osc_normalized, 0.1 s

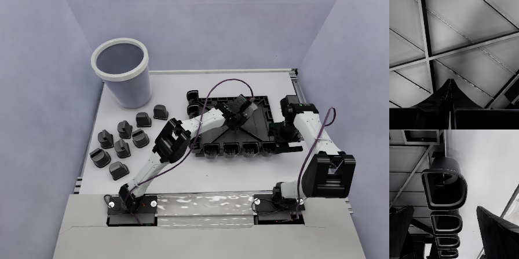R 226 -300 123, 0 -13 -99, -100 -3 0, 85. L 352 -162 55, 34 -46 -82, -80 -60 0, 0. Camera -169 45 960, 49 0 -87, -2 -100 -1

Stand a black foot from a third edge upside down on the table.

[0.004, 0.000, -0.050, 0.002, -0.006, 0.006, -1.00, -0.002, -0.007, -0.036, 0.000, 0.000, 0.000, 1.00]
